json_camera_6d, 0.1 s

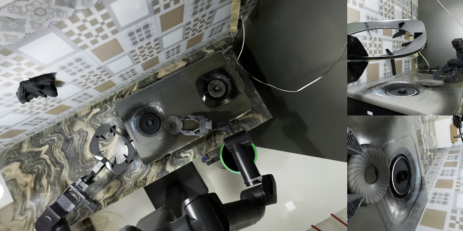R 48 56 966, -91 0 41, 4 -99 9, 61. L -342 226 836, 63 -77 13, -3 15 99, 7. Camera 1146, -1 -10 -100
{"right": {"position": [0.048, 0.056, 0.966], "rotation": [-0.407, -0.100, -0.908, 0.040, -0.995, 0.092], "gripper": 0.061}, "left": {"position": [-0.342, 0.226, 0.836], "rotation": [0.779, 0.623, -0.069, -0.029, 0.145, 0.989], "gripper": 0.007}}

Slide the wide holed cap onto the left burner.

{"right": {"position": [0.018, 0.054, 0.966], "rotation": [-0.408, -0.100, -0.908, 0.036, -0.995, 0.094], "gripper": 0.060}, "left": {"position": [-0.342, 0.226, 0.836], "rotation": [0.780, 0.622, -0.069, -0.029, 0.146, 0.989], "gripper": 0.000}}
